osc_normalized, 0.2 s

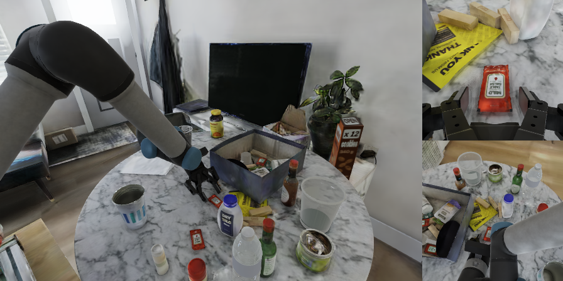R 587 -23 21, -12 -78 -62, -99 15 0, 56. Camera 150 -422 551, 67 59 -46, 64 -77 -5

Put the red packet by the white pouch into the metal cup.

[0.000, 0.002, -0.002, -0.001, -0.003, 0.002, 0.13]
